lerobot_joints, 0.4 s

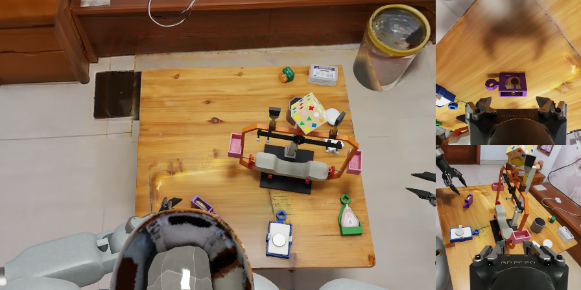R joints -11 -21 -51 94 56 23 -60, 328 -471 319, 47 63 -61, 87 -44 21, 32. L joints 55 -37 37 -125 120 -31 39, 338 36 89, 51 -41 -76, 62 79 0, 83. Camera -64 -32 1318, 44 0 -90, 0 -100 0
{"right_j1.pos": -11.4, "right_j2.pos": -21.3, "right_j3.pos": -50.6, "right_j4.pos": 93.7, "right_j5.pos": 55.7, "right_j6.pos": 23.5, "right_j7.pos": -60.3, "right_grip.pos": 31, "left_j1.pos": 54.5, "left_j2.pos": -37.4, "left_j3.pos": 37.0, "left_j4.pos": -124.9, "left_j5.pos": 120.1, "left_j6.pos": -31.3, "left_j7.pos": 38.7, "left_grip.pos": 82}

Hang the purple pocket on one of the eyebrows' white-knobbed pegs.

{"right_j1.pos": -11.4, "right_j2.pos": -21.3, "right_j3.pos": -50.6, "right_j4.pos": 93.7, "right_j5.pos": 55.7, "right_j6.pos": 23.5, "right_j7.pos": -60.3, "right_grip.pos": 33, "left_j1.pos": 51.4, "left_j2.pos": -41.1, "left_j3.pos": 39.8, "left_j4.pos": -118.9, "left_j5.pos": 120.8, "left_j6.pos": -30.1, "left_j7.pos": 37.0, "left_grip.pos": 83}
